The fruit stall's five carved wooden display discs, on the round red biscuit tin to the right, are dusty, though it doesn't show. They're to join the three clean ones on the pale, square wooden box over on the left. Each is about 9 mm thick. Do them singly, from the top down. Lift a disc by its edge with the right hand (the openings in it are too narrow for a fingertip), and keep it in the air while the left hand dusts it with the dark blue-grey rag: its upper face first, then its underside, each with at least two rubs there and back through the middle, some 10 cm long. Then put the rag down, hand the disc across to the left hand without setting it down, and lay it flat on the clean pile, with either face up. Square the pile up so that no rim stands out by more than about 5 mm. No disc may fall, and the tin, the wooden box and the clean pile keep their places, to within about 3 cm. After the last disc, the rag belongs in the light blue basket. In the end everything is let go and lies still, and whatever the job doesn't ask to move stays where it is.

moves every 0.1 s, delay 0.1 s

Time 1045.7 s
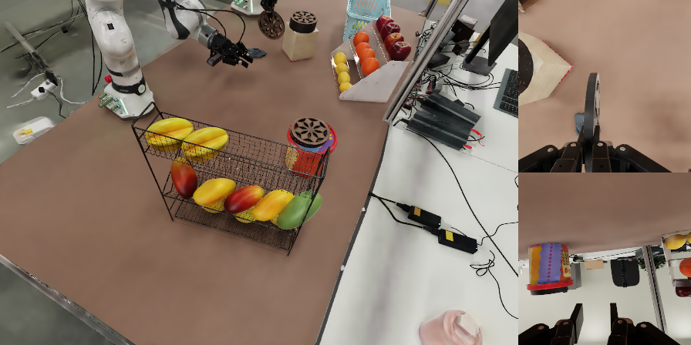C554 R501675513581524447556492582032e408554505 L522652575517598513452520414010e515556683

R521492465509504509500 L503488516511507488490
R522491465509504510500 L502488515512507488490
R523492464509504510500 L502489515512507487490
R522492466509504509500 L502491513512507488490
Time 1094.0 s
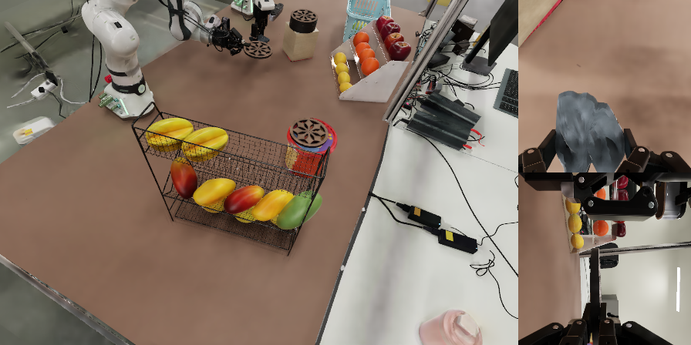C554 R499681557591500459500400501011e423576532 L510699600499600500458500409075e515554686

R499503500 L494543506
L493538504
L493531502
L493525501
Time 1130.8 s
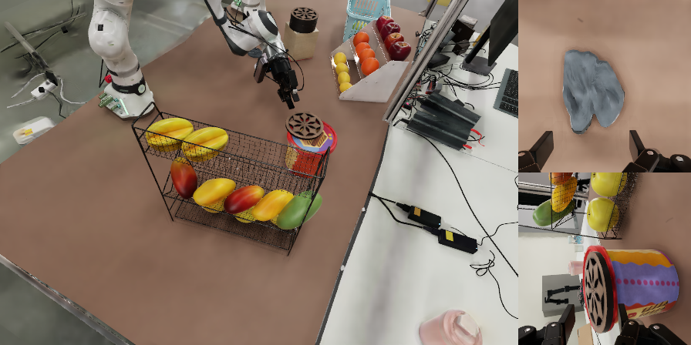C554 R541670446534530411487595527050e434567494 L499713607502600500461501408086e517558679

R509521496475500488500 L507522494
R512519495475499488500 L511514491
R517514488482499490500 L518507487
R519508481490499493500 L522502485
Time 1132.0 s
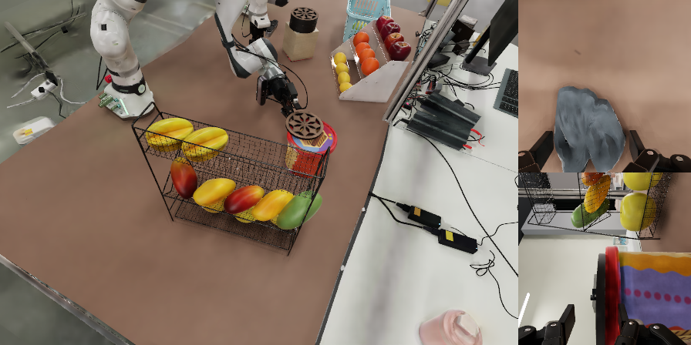C554 R545674439535499406498600498050e446581501 L508719603501600499463500407086e521562673

R506506498 L503500500
R504506498
R503505499501499499460 L499500500501500501460
R501503500501500499460 L497499500501500501460
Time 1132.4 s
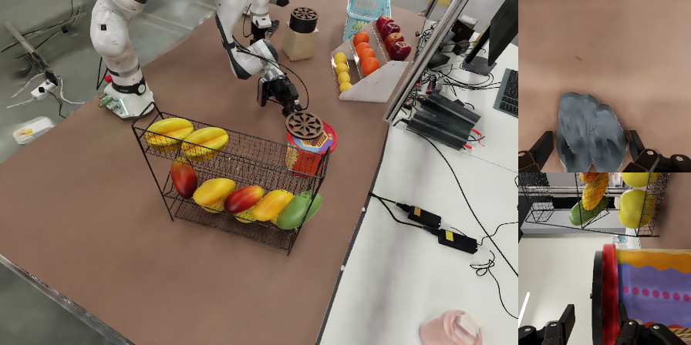C554 R546676438536499407499600499046e447582500 L510719603501600499461500408084e522562674

R500501501501500500460 L497499500501500501460
R500500502501500500463 L498500501501499501460
R500499501500500500472 L499500502501499500460
R499499500500500500482 L500500501501500500460
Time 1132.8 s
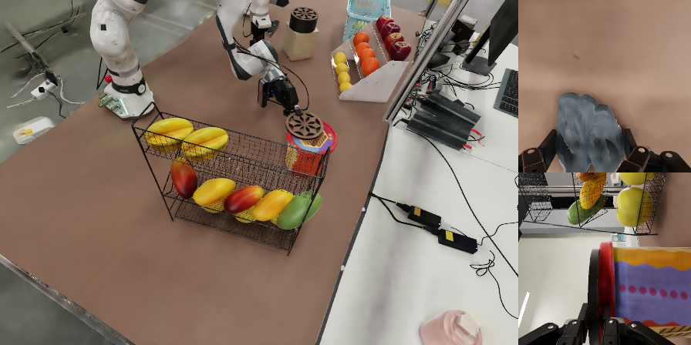C554 R547676439536499407500600499011e447582500 L509719602500600500462500408075e522563673

R498501500500500501489
R497501500500500501489
R497501500500500501489
R497501500
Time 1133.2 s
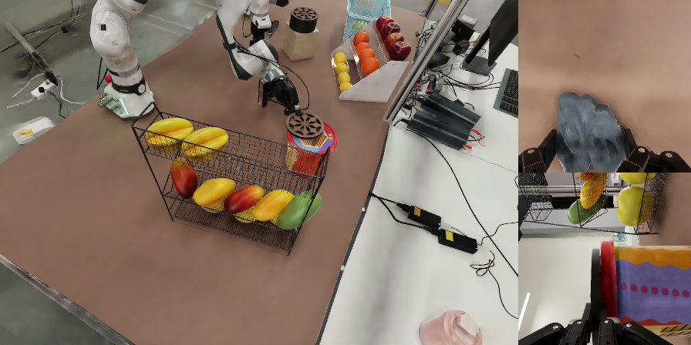C554 R547676439536499407500600499010e447582500 L509719602500600500461500408075e522562674

R497501500
R497501500
R497501500
R497495501 L500485500
R497490502 L500470500
R497489502 L501468500
R492485515 L504461501
R488480527 L505459503
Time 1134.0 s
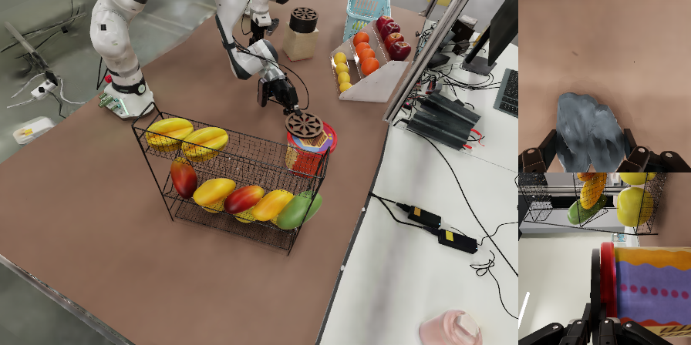C554 R546676439537500407500600500010e446581500 L508713601498600501462500408075e522560677

R485477536 L504459505
R480476543499499500490 L505457507
R476477546498498500490 L505457508
R474480544498497500490 L505458510499501497490
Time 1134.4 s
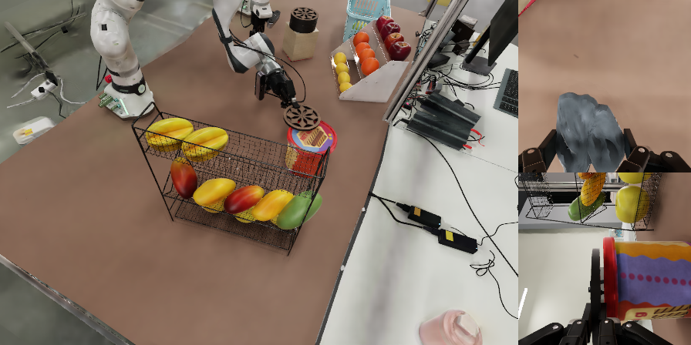C554 R543674451541502409499600501010e443578503 L507702600497600501461500408075e518555684

R473483543498496499490 L506458510499501497490
R473484542498495498490 L507458510499501497490
R474485539498495497490 L507459509499500497490
R474486540498495497490 L508462506498500497490
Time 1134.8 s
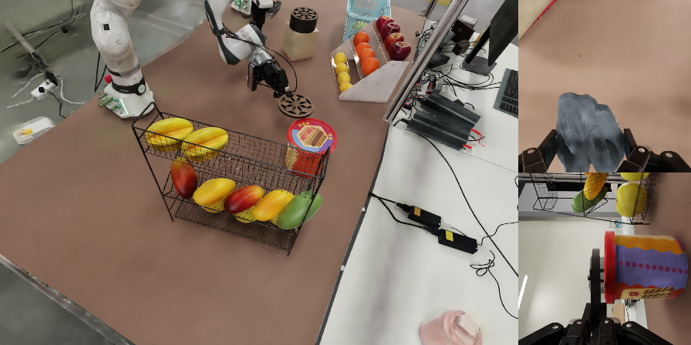C554 R537674465548502412497600501010e438574506 L507691600497600501460500408075e513552692

R475487541498494497490 L509466503498500497490
R476488540499494496490 L509469500499500497490
R476489540499493496490 L510472496
R476490540499493496490 L510474490
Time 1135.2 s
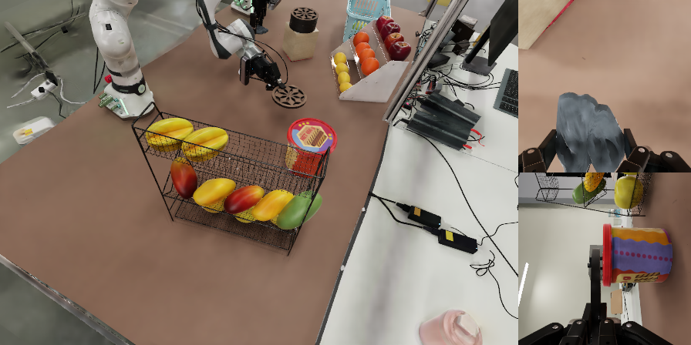C554 R532675478555503417496600501010e434572510 L508683600499600501460500408075e509549697

R478490539498493496490 L509476487
R479490540498493496490 L510480484
R479491541498493496490 L511484481
R480491540499493496490 L511487480
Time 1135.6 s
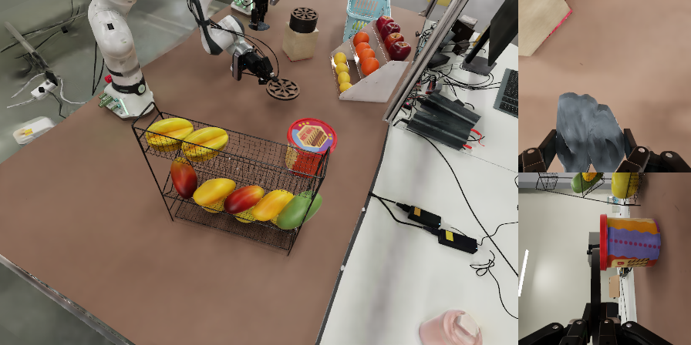C554 R526677491563503422496600500010e431571513 L510677596499600500460500408075e509549698

R480491540499493495490 L512492477
R480491540499493495490 L513496475
R481491539499493495490 L514498474500501498490
R481492540499493496490 L515500473
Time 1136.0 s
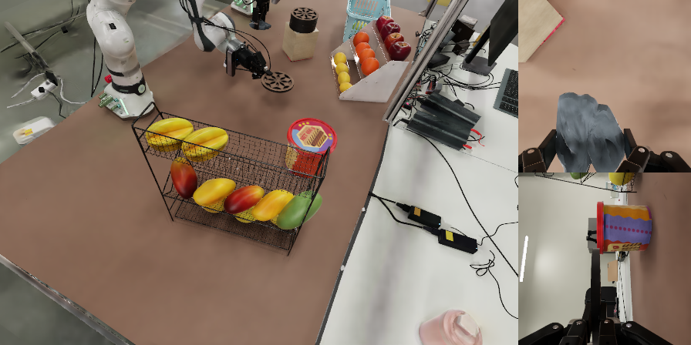C554 R520679504570503429496600501010e429571517 L511675590498600500459499409075e511550695

R481492541499493496490 L516502473
R481493539499493495490 L516503473
R481494540499493495490 L516503473
R481495541499493495490 L515503472500498497490
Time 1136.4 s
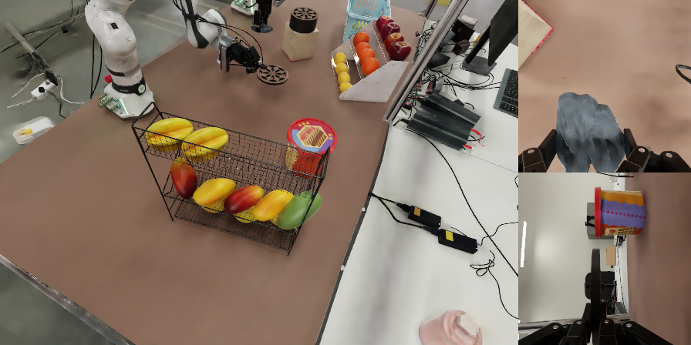C554 R515680515576503435496600501010e427571520 L513675584498600500457499410075e515552690

R482496540498493495490 L515503472500498497490
R482497541498493495490 L514503472500498497490
R483499541499493495490 L514503471500498497490
R484499540499494495490 L513504472500498497490
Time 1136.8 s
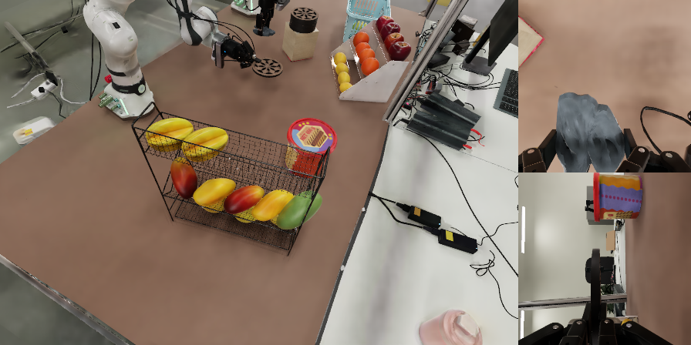C554 R509682530582503443496600500010e424571525 L516675577497600500457499410075e519555685

R484498542499493495490 L513504471500498497490
R485497543499493495490 L513504471500498497490
R487496542499494495490 L512504472500498496490
R492495532499496495490 L511503478500498496490
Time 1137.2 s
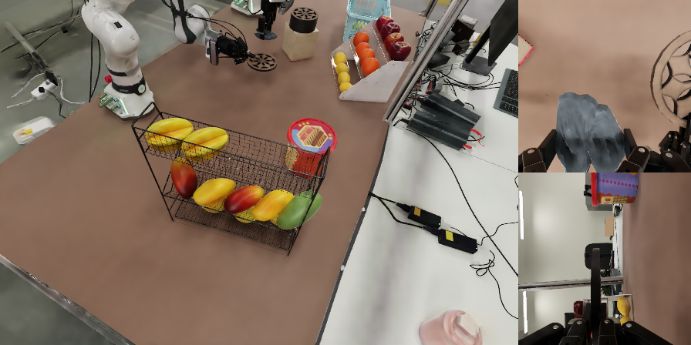C554 R503683542587504451496600500010e422573528 L518676570497600500457498410075e522558680

R495494527499497495490 L508503485500498496490
R497494523499497495490 L507502490500498496490
R498493522499498495490 L507501494500497496490
R498493521499498495490 L507500495500497495490
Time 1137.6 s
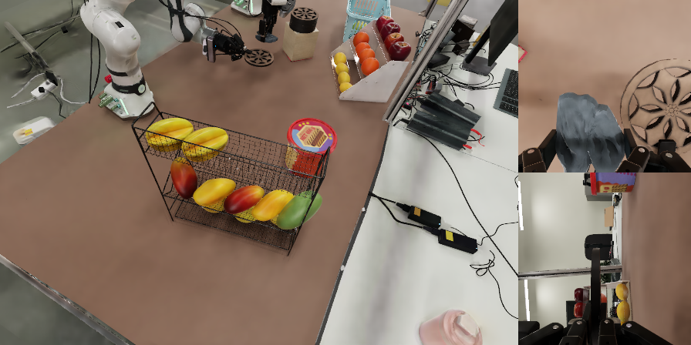C554 R500684549589504455496600500010e420573531 L518677568496600500457498410075e524560677

R499493519499498495490 L507500496500498495490
R499493517499498495490 L505500496500498496490
R500492515499498495490 L503500497
R500492514499499495490 L502501499
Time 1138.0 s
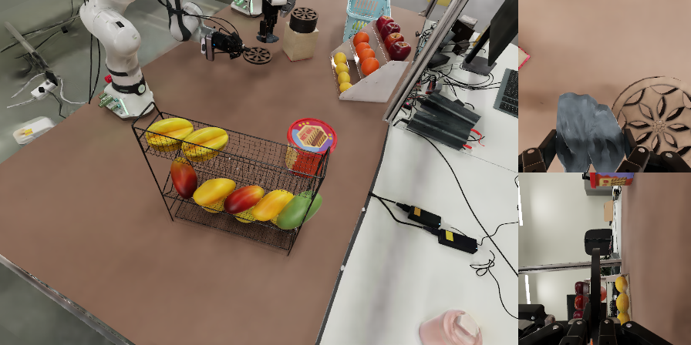C554 R498684553591504458496600500010e420574532 L519677567500600500459500409075e523561677

R500492514499499495490 L502501500
R501492513499499495490
R502493511499500496490
R503493508498500496490
